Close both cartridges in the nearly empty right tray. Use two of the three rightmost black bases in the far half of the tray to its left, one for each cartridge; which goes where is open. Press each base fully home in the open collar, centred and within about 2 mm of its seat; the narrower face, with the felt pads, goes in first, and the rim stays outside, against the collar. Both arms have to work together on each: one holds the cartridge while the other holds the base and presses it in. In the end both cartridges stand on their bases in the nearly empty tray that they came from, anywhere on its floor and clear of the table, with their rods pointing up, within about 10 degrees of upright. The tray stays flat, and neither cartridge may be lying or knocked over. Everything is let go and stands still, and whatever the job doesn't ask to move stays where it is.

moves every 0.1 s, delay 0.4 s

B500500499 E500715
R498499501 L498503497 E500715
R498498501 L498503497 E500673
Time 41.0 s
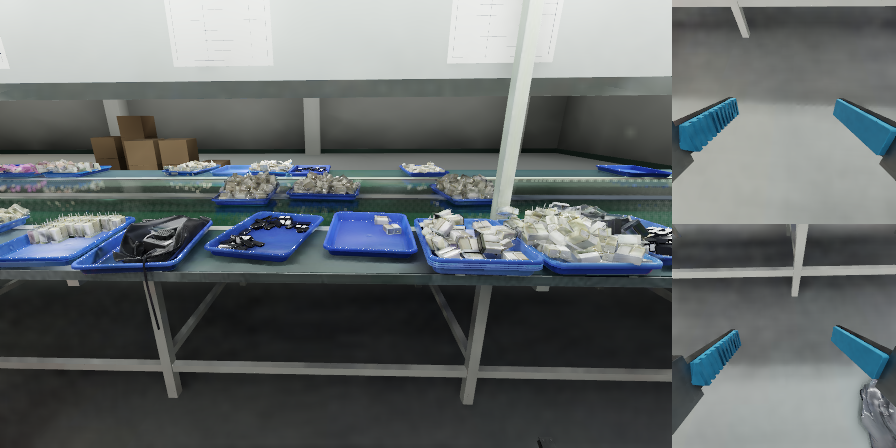C519 R608683381501565576600500499091e613645254 L396703360497570571600503501092e393649236 E500524

L498502498 E500603
L498502499 E500532
L499501499
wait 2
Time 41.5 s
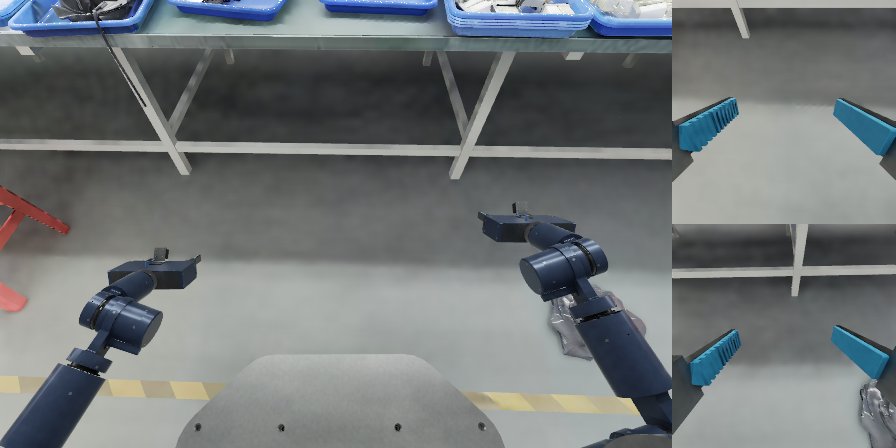C558 R608670375501565576600500498091e613633247 L397690355498570571600502501092e393636230 E500556

R500493500e500493500 L499494500e500493500
R500486500e500486500 L500487500e500486500
R500482500e500482500 L500482499e500482500
R500482500e500482500 L500481500e500482500
R500482500e500482500 L500482500e500482500
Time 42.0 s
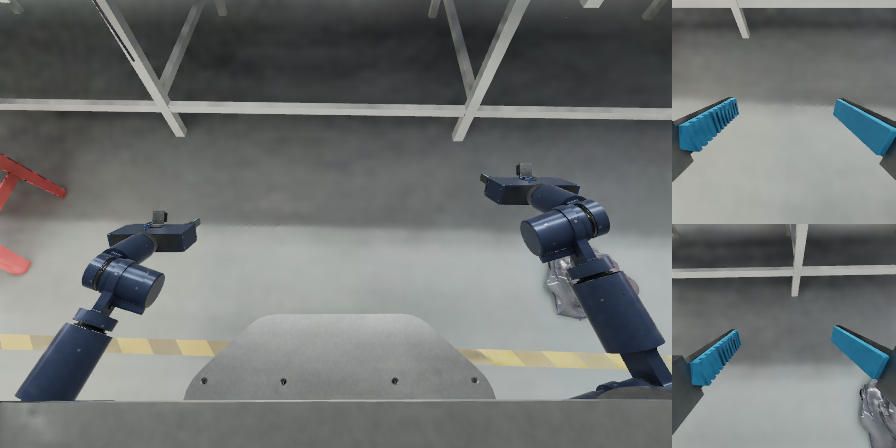C562 R608669374502565576600500498091e613631247 L397689355498570571600502501092e393634230 E500562

R500482500e500482500 L500482500e500482500
R500482500e500482500 L500482500e500482500
R500482500e500482500 L500482500e500482500
R500482500e500482500 L500482500e500482500
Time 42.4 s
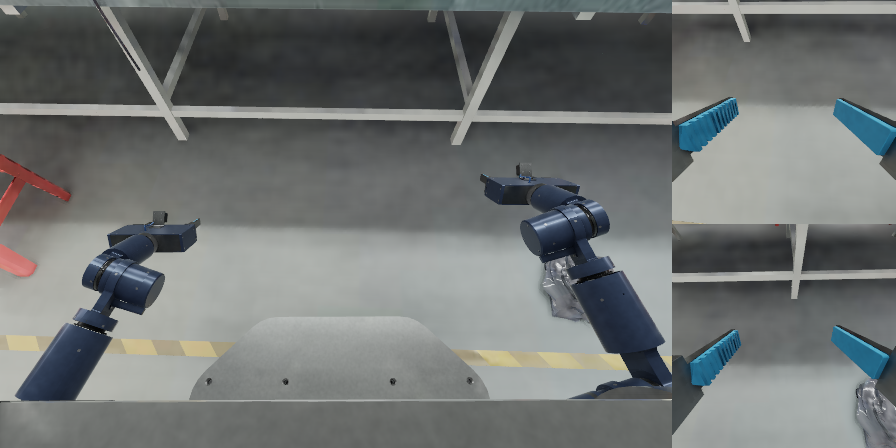C562 R608669374502565576600500498091e613631247 L397689355498571571600503501092e393635230 E500562

R500482500e500481500 L500482500e500481500
R500482500e500481500 L500482500e500481500
R500481500e500482500 L500482500e500482500
R500482500e500482500 L500481500e500482500
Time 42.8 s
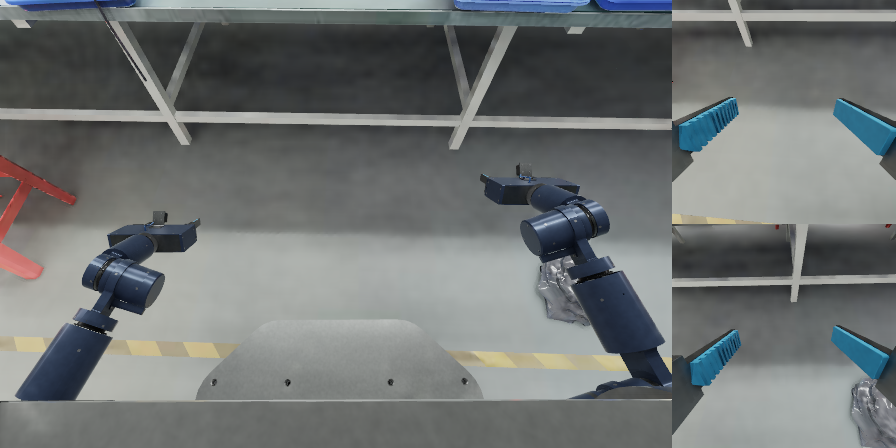C562 R608669374502565576600500498091e613631247 L397689355498571571600503501092e393635230 E500562

R500482500e500482500 L500481500e500482500
R500482500e500482500 L500482500e500482500
R500482500e500482500 L500482500e500482500
R500482500e500482500 L500482499e500482499
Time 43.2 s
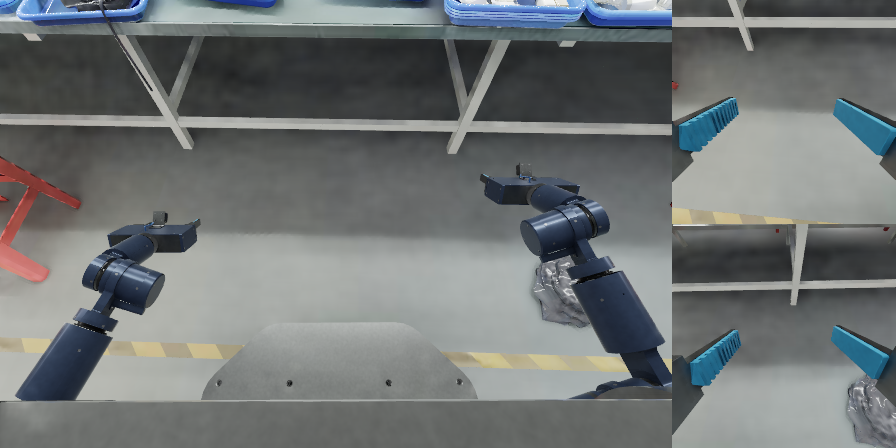C562 R608669374502565576600500498091e613631247 L397690355498571571600503501092e393635230 E500562

R500482500e500482500 L499482499e500482500
R500482500e500482500 L499482500e500482500
R500481500e500482500 L500482500e500482500
R500482500e500482500 L500482500e500482500
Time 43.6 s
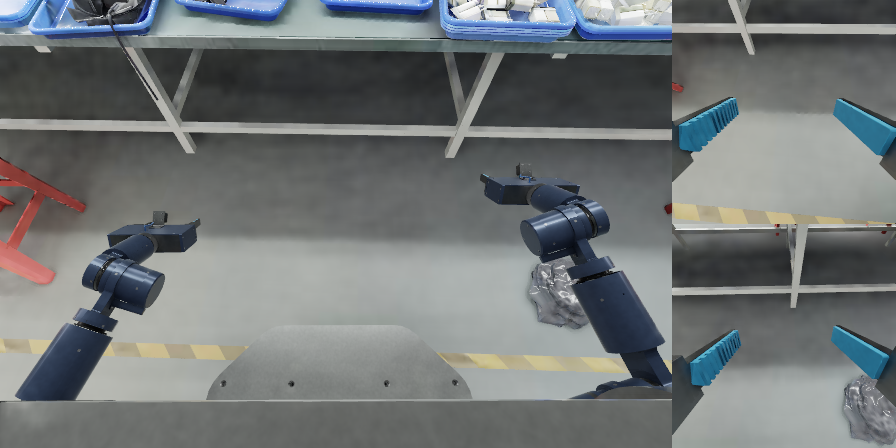C562 R608669374502565576600500498091e613631247 L397690355498571571600503501092e393635230 E500562

R500482500e500482500 L500482500e500482500
R500482500e500482500 L500482500e500482500
R500482500e500481500 L500481500e500481500
R500482500e500481500 L500481500e500481500
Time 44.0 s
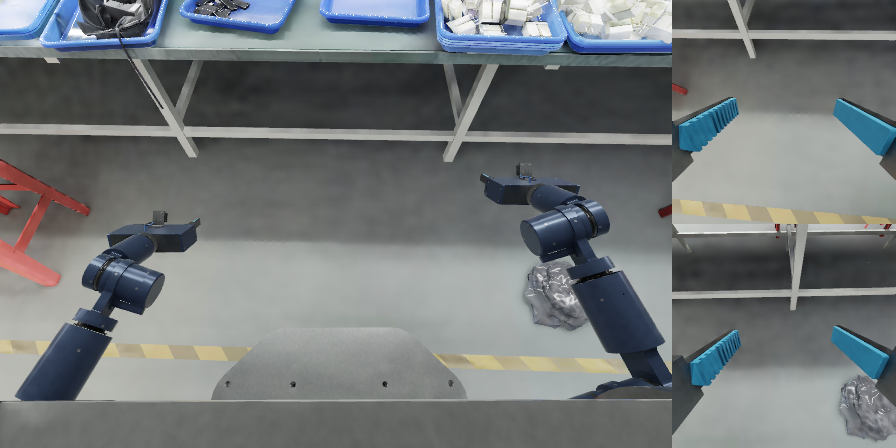C562 R608669374502565576600500498091e613631247 L397689355498570571600503501092e393635230 E500562

R500481500e500482500 L500482500e500482500
R500481500e500482500 L500482500e500482500
R500482500e500482500 L500482500e500482500
R500482500e500482500 L500482500e500482500
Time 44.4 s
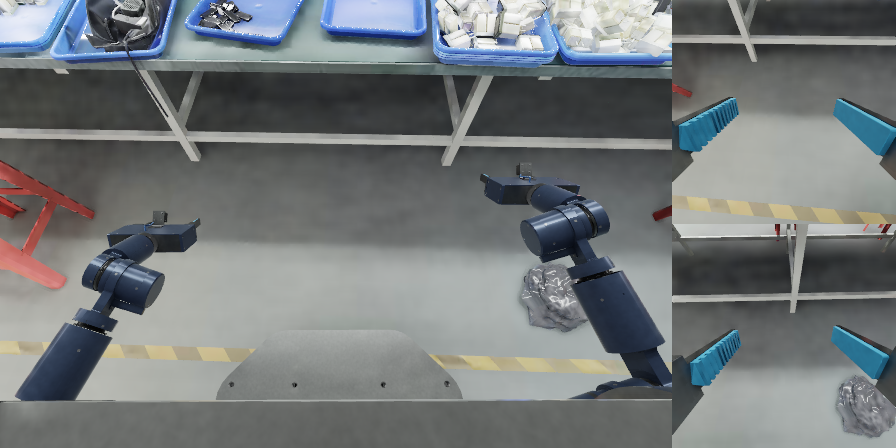C562 R608669375501565576600500498091e613631247 L397689355498570571600503501092e393635230 E500562

R500482500e500482500 L500482500e500482500
R500482500e500482500 L500482500e500482500
R500482500e500482500 L500482500e500482500
R500482500e500482500 L500482500e500482500
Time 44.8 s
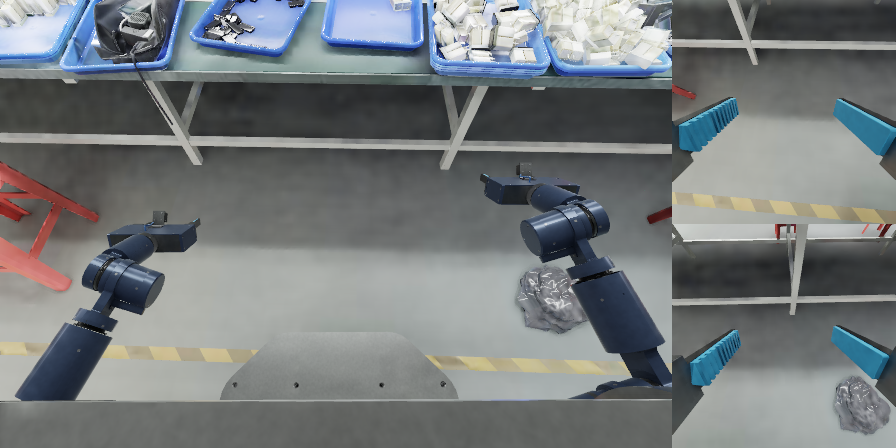C562 R608669374502565576600500498091e613631247 L397689355498570571600503501092e393635230 E500562

R500482500e500482500 L500482500e500482500
R500482500e500482500 L500482500e500482500
R500482500e500482500 L500482500e500482500
R500482500e500481500 L500481500e500481500
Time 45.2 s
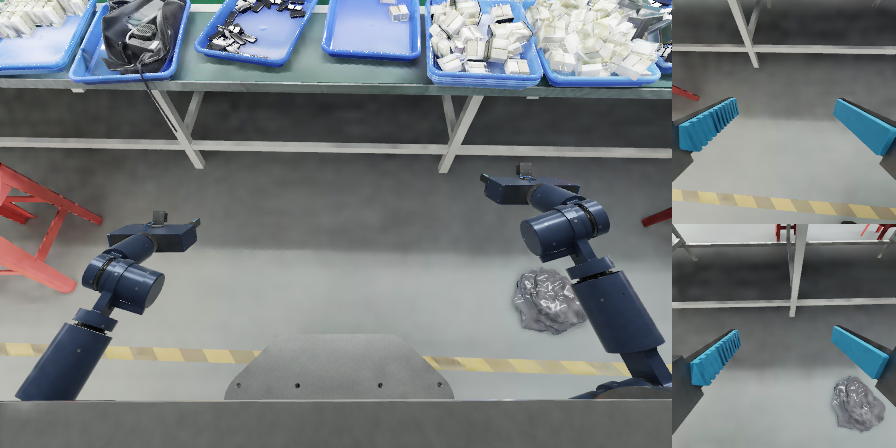C562 R608669374501565576600500498091e613631247 L397689355498570571600503501092e393635230 E500562

R500482500e500481500 L500482500e500481500
R500482500e500482500 L500482500e500482500
R500481500e500482500 L500482500e499482500
R500482500e500482500 L500482500e499482500
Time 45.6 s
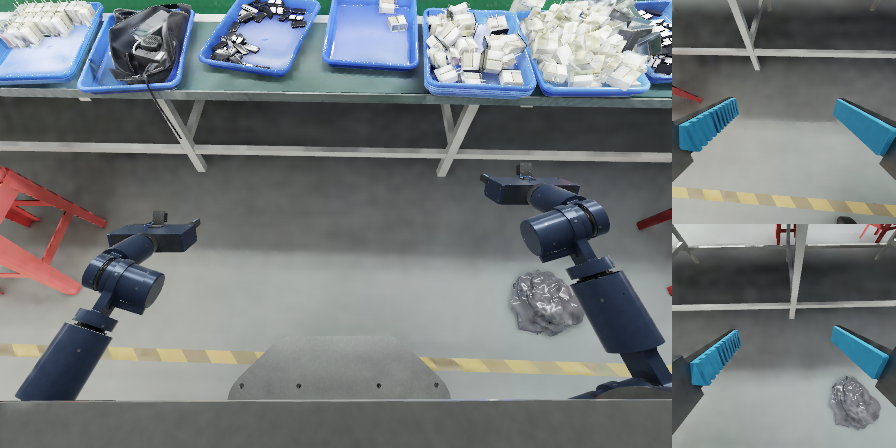C562 R608669374501565576600500498091e613631247 L397689355498570571600503501092e393635230 E500562

R500482500e500482500 L500481500e500482500
R500482500e500482500 L500481500e500482500
R500482500e500482500 L500482500e500482500
R500482500e500482500 L500482500e500482500
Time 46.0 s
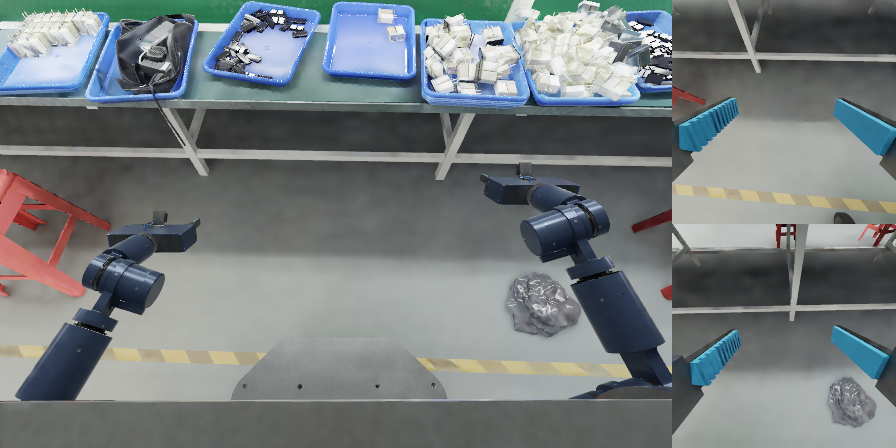C562 R608669375501565576600500498091e613631247 L397689355498570571600503501092e393635230 E500562

R500482500e500482500 L500482500e500482500
R500482500e500482500 L499482500e500482500
R500482500e500482500 L499482500e500482500
R500482500e500482500 L500482500e500482500
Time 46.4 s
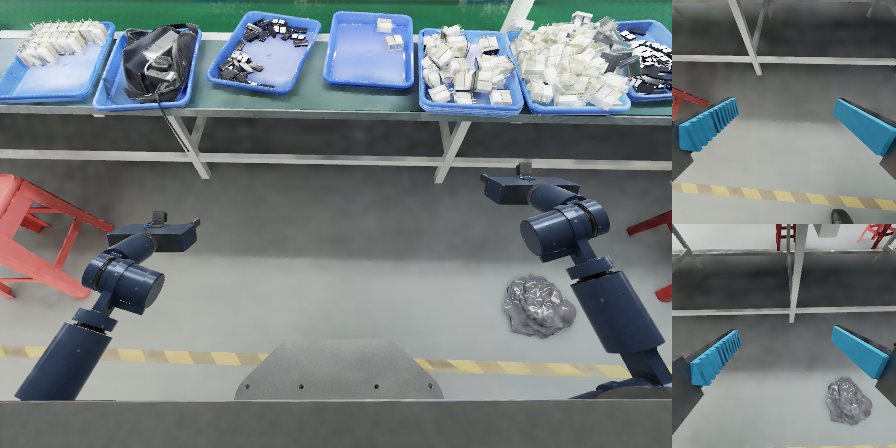C562 R608669375501565576600500498091e613631247 L397689355498570571600503501092e393635230 E500562

R500481500e500482500 L500482500e500482500
R500482500e500482500 L500482500e500482500
R500482500e500481500 L500481500e500481500
R500482500e500481500 L500481500e500481500
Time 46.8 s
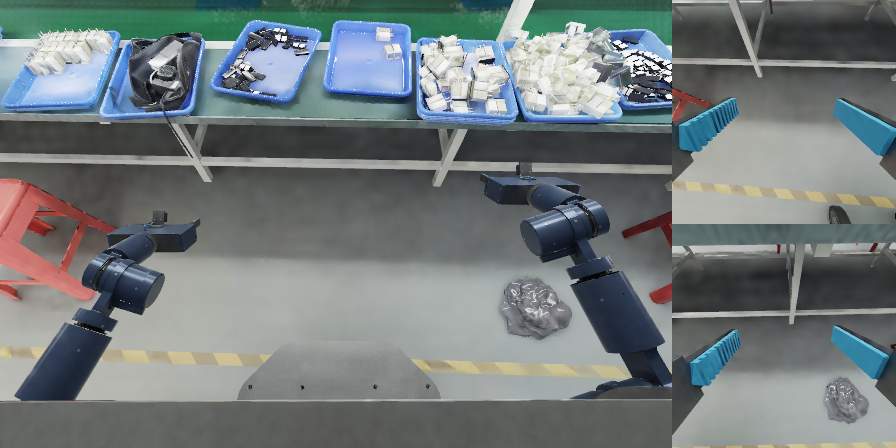C562 R608669375501565576600500498091e613631247 L397689355498570571600503501092e393635230 E500562

R500482500e500482500 L501482500e500482500
R500482500e500482500 L500482500e500482500
R500482500e500482500 L500482500e500482500
R500482500e500483500 L500483500e500483500
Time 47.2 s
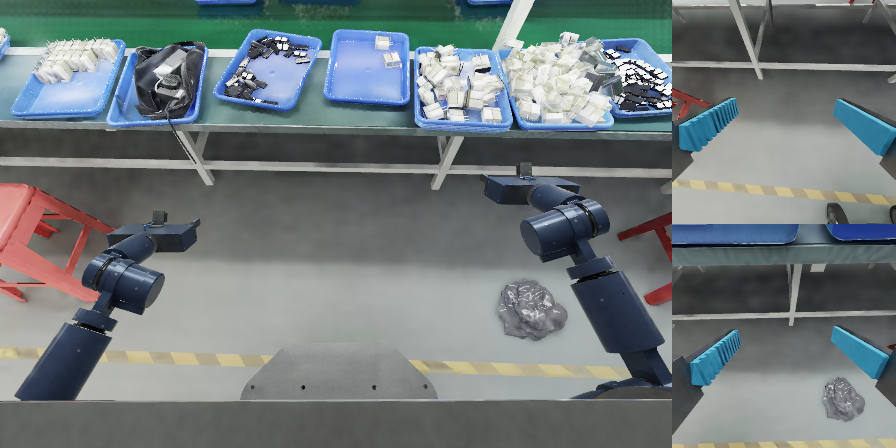C562 R608669375501565576600500498091e613631247 L397689355498570571600503501092e393635230 E500562

R500489500e500490500 L500490500e500490500
R500496500e500496500 L500496500e500496500
Re500499500 Le500499500
Re500499500 Le500499500
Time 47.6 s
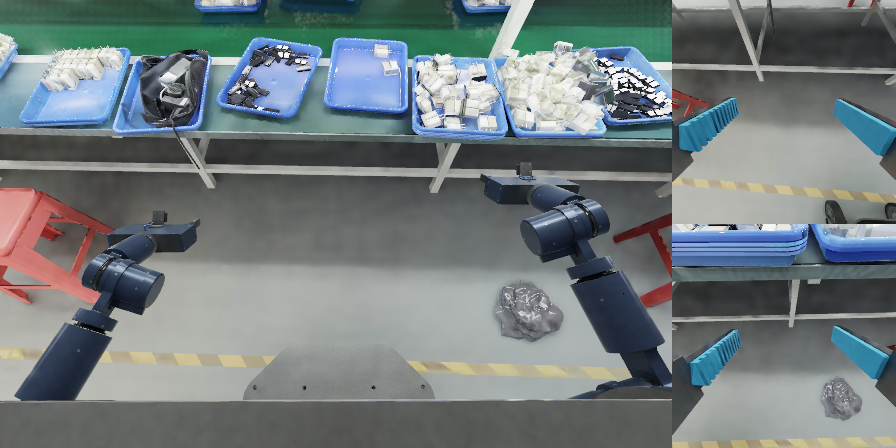C562 R608669375501565576600500498091e613632247 L397689355498570571600503501092e393635230 E500562

Re500499500 Le500499500
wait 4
R495499495498500500466 L505497497499503501460
R490498490495499500466 L511495494498505503460
R477496479489498499483e508495509 L524489486495511506462
R467494469485498499500e508493516 L535483480492517508480
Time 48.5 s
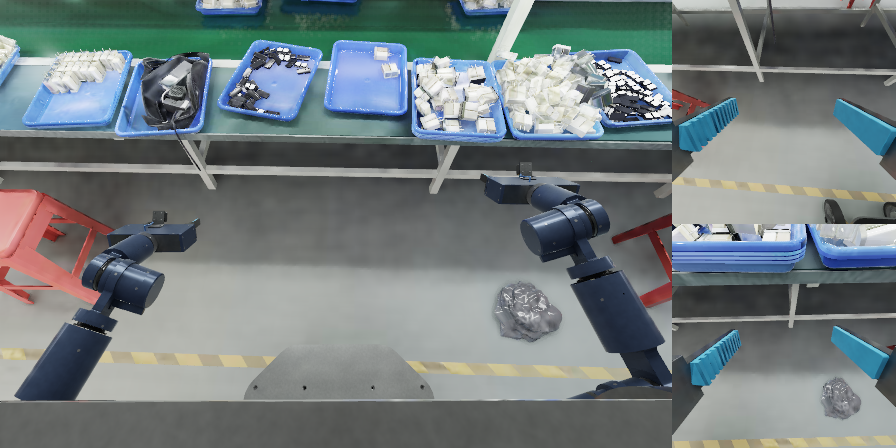C562 R608669375502565576600500498091e613631247 L397689355498570571600503501092e392635230 E500562

R462492462482497498500 L542480475490520509492
R457491458480497498500 L546477472490522510500
R454490458479497498500e483488532 L548476471490523511500
R454489458479497499500e482485534 L548476472490523511500
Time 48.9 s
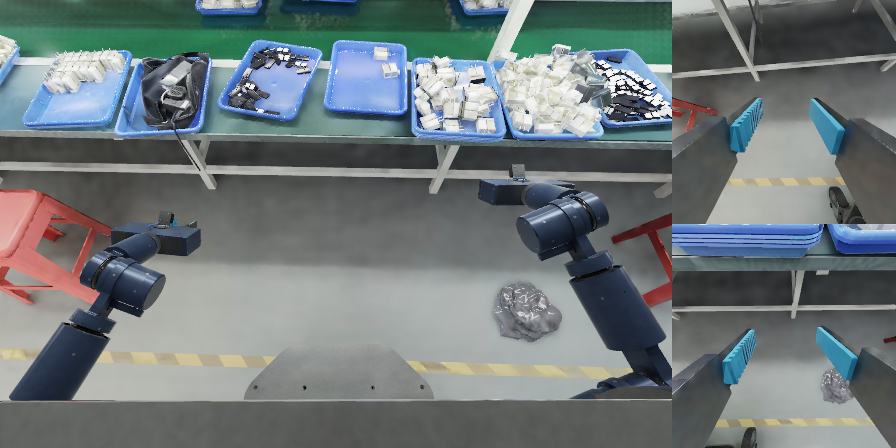C562 R601668368501574568600499500060e613630250 L405686350502574567599509488043e390635231 E500562

R456489458479496498500 L548476473489523511500
R454490457479496499500 L548476473489523511500
R454489457480497499500 L548475473490523510500
R454489458480497499500 L548474473490523510500
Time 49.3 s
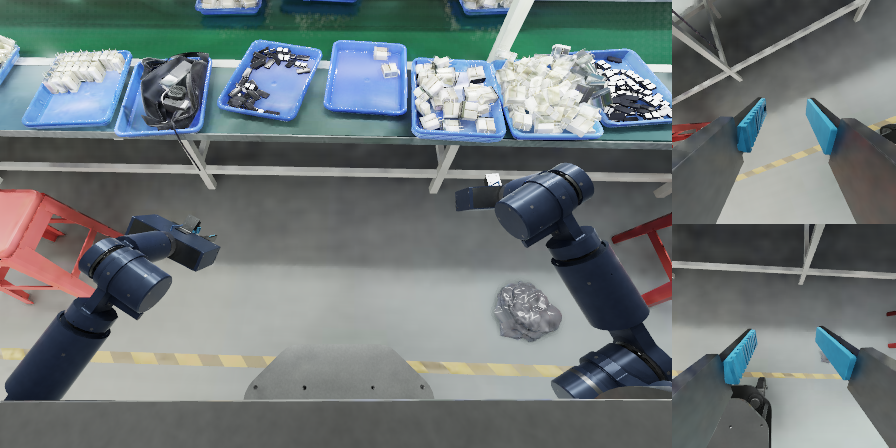C562 R583665350501590543600497504059e607627261 L424677338509584553587520454039e388634239 E500562

R454489458479497499500 L548474473490523511500
R454489457479496498500 L548474473490523511500
R457489460481496499500e471479513 L544476475491521510500e551483524
R461490464483497499500e478480512 L540478478492519508500e550482516
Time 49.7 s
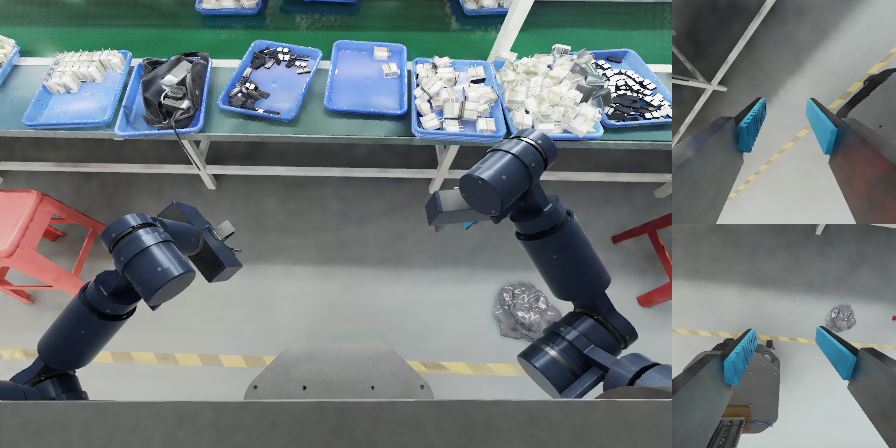C562 R564661332501599513600498510059e593620271 L444667325510593535562522424038e398632255 E500562

R474493476488498499500 L528485485495513505500
R483495485493499500500 L517490491497508503500
R493498493497499500500 L507496496498504502500
R498499498e504498504 L502498499
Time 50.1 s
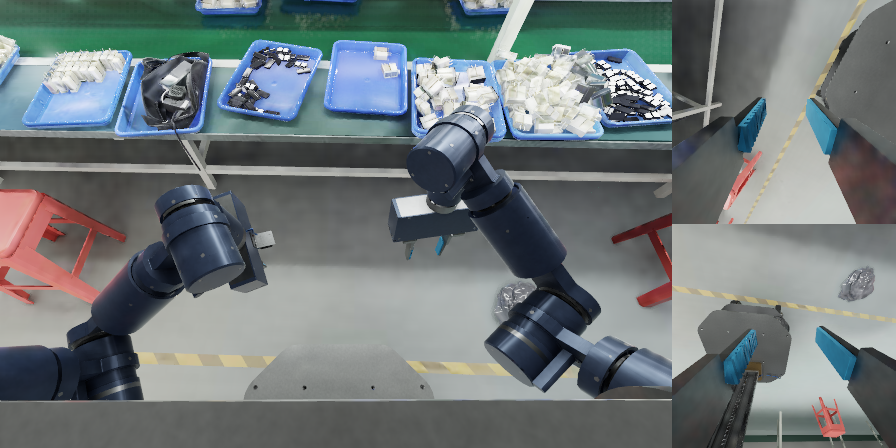C562 R545657314503599483599500514059e578613277 L463658314503598519530517406038e416625268 E500562

Re506498504
hold
hold
hold
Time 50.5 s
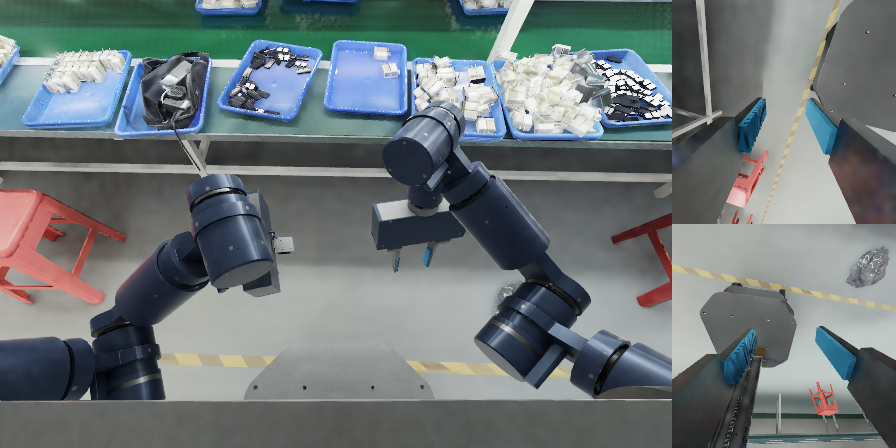C562 R539656308504597474599500516059e573609278 L470655310501599514519514403038e425622271 E500562

B505500500
B510500500
B515499500
B518499500
B520499500
B520499500
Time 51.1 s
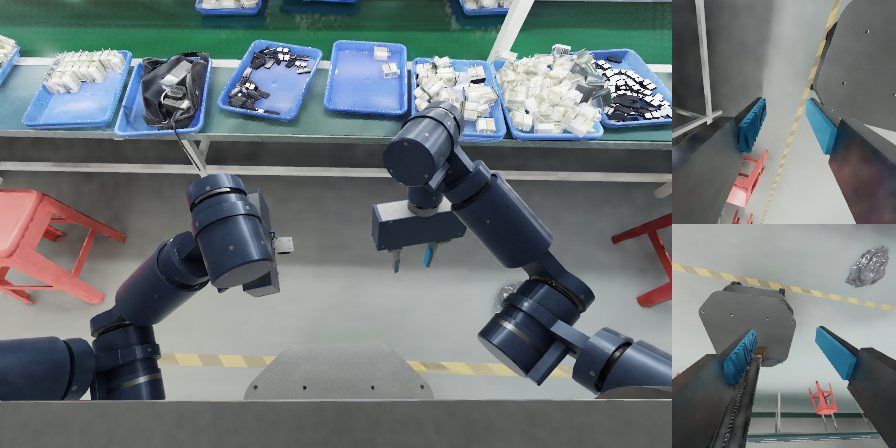C562 R540656308504596474599500516059e575609279 L469655310501599514519514403038e425622271 E500562

B521499500
B521498500
B521498500
B521498500
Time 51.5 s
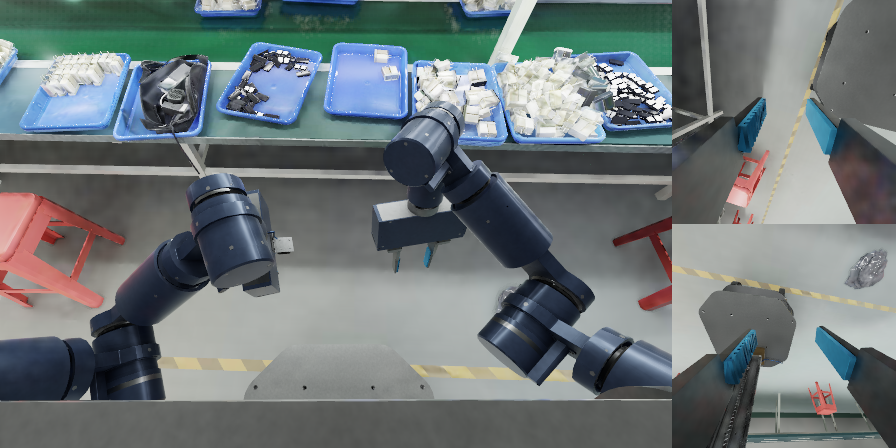C562 R539656308504596474599500516059e575609279 L469655310501599514519514403038e425622271 E500562

B521498500
B520498500
B520498500
B520498500
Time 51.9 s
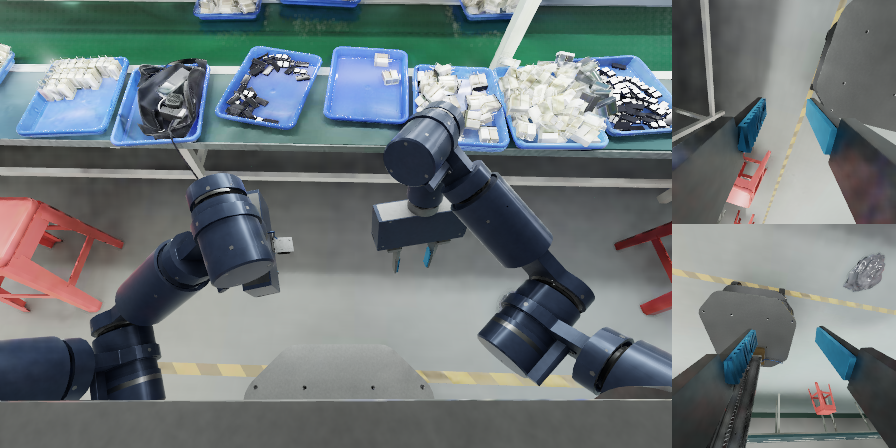C562 R539656308504596474599500516059e575609279 L469655310501599514519514403038e425622271 E500562

B520498500
B521498500
B521498500
B521497500
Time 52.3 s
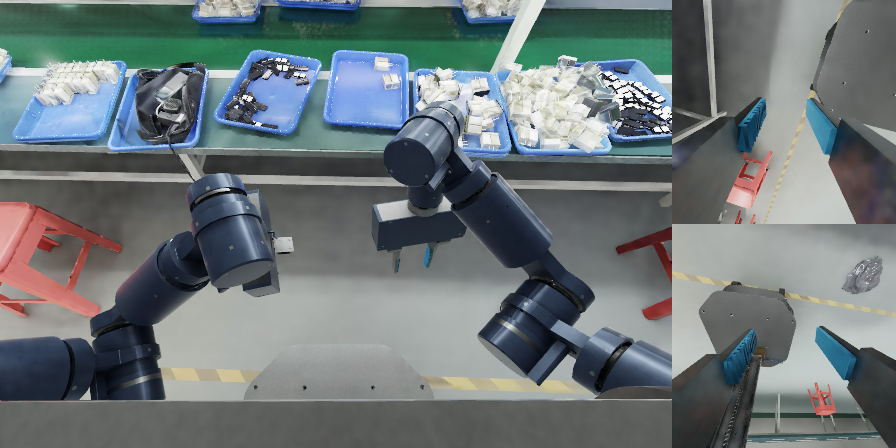C562 R539656308504596474599500516059e575609279 L469655310501599514519514403038e425622271 E500562

B521497500
B521497500
B521498500
B520498500
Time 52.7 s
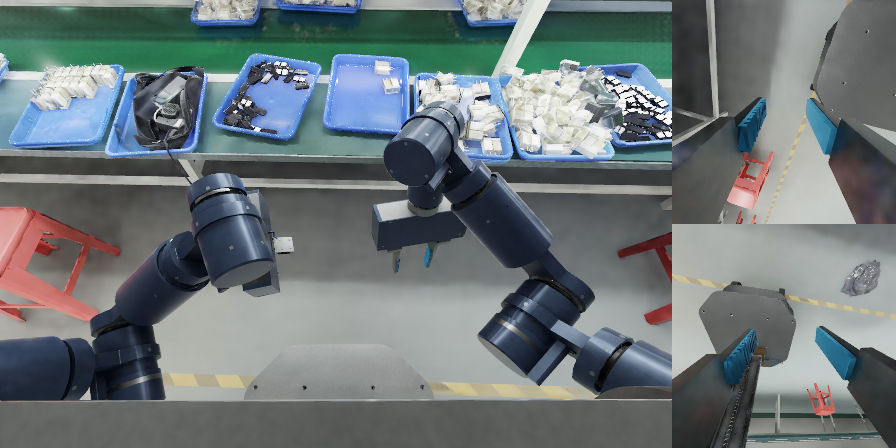C562 R539656308504596474599500516059e575609279 L469655310501599514519514403038e425622271 E500562

B520498500
B520498500
B520498500
B521498500
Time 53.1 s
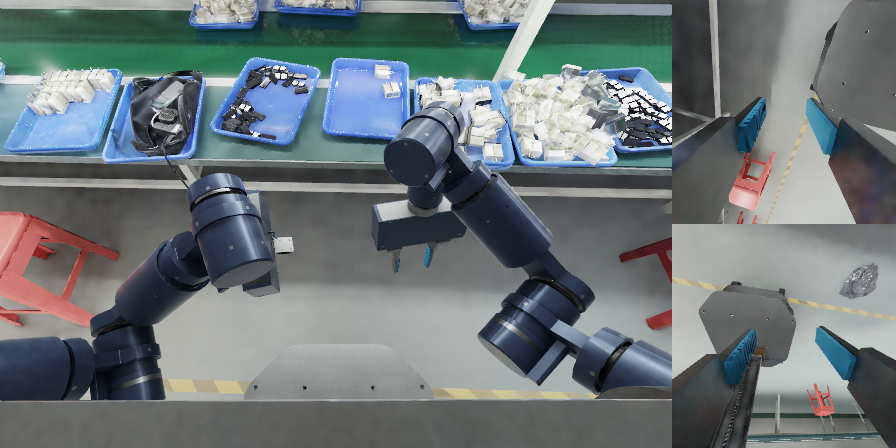C562 R539656308504596474599500516059e575609279 L469655310501599514519514403038e425622271 E500562

B521498500
B521498500
B521497500
B521497500
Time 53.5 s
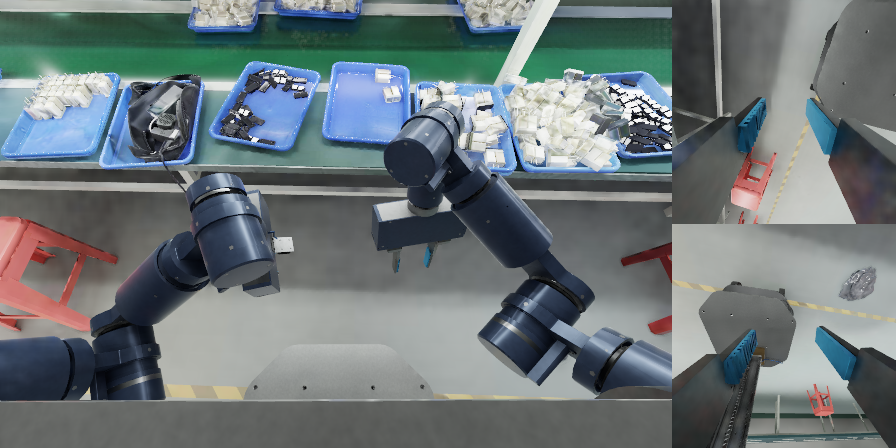C562 R539656308504596474599500516059e575609279 L469655310501599514519514403038e425622271 E500562

B521497500
B520498500
B520498500
B520498500
